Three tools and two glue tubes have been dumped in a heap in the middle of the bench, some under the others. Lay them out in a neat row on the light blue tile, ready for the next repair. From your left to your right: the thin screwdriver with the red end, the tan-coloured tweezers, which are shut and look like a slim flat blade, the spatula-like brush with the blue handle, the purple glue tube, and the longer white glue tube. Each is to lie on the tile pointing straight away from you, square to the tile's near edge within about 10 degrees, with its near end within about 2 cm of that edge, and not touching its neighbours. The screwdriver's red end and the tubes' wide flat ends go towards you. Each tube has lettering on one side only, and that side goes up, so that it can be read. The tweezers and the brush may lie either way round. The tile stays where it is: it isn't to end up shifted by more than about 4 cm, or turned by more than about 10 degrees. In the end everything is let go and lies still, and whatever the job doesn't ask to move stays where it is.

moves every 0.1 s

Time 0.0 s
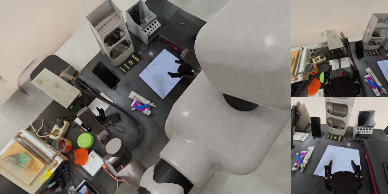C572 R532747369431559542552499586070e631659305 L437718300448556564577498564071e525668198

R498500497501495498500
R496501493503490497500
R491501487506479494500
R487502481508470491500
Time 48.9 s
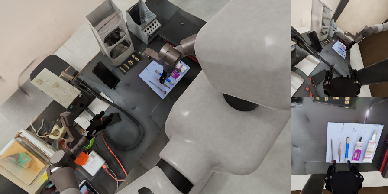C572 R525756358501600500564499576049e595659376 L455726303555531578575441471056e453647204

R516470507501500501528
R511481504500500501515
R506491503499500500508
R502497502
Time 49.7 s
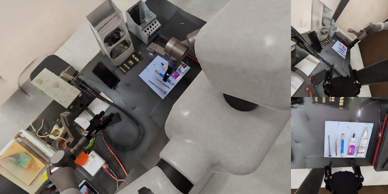C572 R529750359500600500564500577070e600654379 L455726303555531578575441471056e453647204

hold
hold
hold
hold
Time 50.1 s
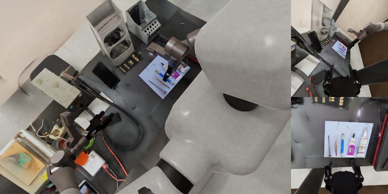C572 R529750360500600500564500577070e600654379 L455726303555531578575441471056e453647204

hold
hold
hold
hold
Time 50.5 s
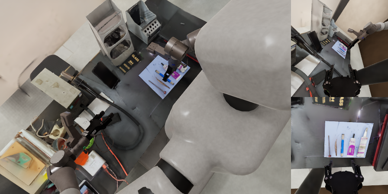C572 R529750360500600500564500577070e600654379 L455726303555531578575441471056e453647204

done
